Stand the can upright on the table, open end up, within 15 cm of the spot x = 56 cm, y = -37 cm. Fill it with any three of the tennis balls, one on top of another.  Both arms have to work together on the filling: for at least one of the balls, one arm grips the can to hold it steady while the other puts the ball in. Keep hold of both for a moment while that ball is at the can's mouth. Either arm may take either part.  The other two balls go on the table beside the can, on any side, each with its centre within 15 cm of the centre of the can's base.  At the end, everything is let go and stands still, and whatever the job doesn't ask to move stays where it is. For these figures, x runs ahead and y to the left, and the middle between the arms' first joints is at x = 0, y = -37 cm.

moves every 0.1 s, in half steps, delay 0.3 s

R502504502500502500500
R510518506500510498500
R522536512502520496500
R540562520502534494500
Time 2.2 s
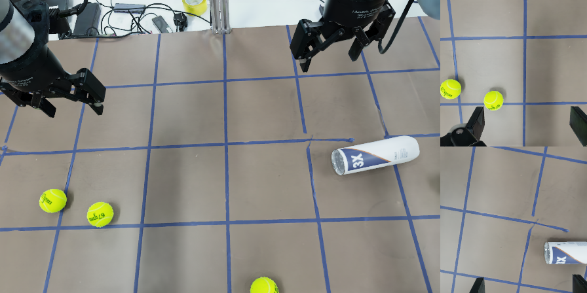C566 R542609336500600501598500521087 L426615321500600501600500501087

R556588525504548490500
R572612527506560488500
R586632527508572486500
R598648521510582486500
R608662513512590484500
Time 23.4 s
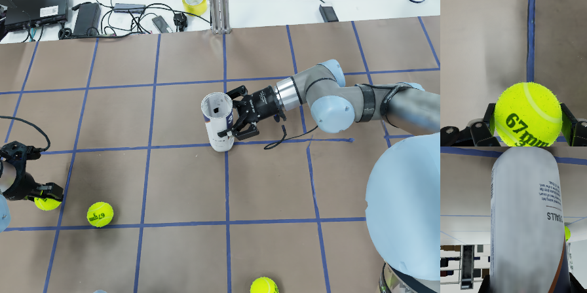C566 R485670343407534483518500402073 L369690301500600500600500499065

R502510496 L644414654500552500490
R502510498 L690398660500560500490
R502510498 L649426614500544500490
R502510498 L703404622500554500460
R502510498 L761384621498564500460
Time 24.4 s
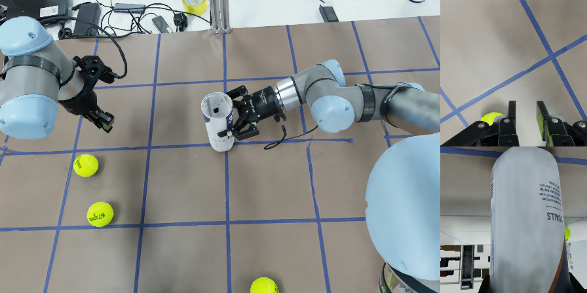C566 R485670343407534483518500402073 L415664342500600500586500449021

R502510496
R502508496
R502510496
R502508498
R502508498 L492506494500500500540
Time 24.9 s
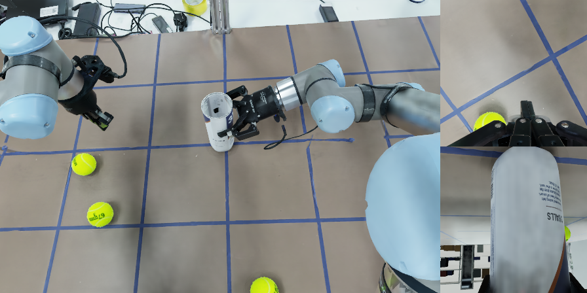C566 R485670343407534483518500402073 L412665341500600500587500451000

R502508498 L484512488500500500540
R502508498 L474518484500500500540
R502508496 L468522480500500500540
R502508496 L464524480500500500540
R502508496 L464526480500500500540
R502508496 L462526478500500500540
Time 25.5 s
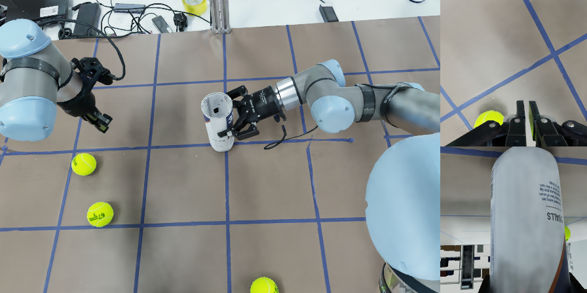C566 R485670343407534483518500402073 L411666340500600500587500451016

R502508496 L462526478500500500540
R502508496 L462526478500500500540
R502508496 L462524478500500500531
R502508496 L464524478500500500517
R502508496 L464524480500500500509
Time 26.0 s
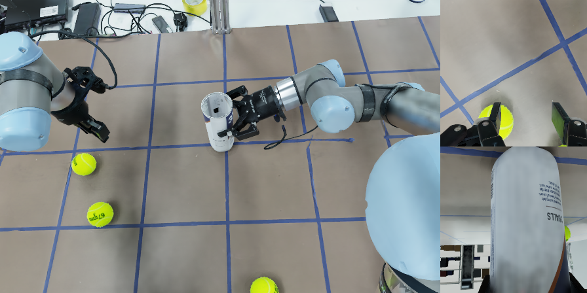C566 R485670343407534483518500402073 L405670337500600500587500451063

R502508496 L462526480500500500505
R502508496 L462526480
R502508496 L462526478
R502508496 L464526478
R502508496 L472520484
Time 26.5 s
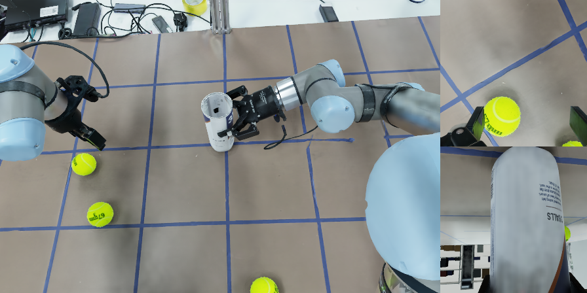C566 R485670343407534483518500402073 L400673334500600500587500451087

R502508496 L474518484
R502508496 L476516486
R502508496 L476516486
R502508496 L476516486
R502508496 L476516486
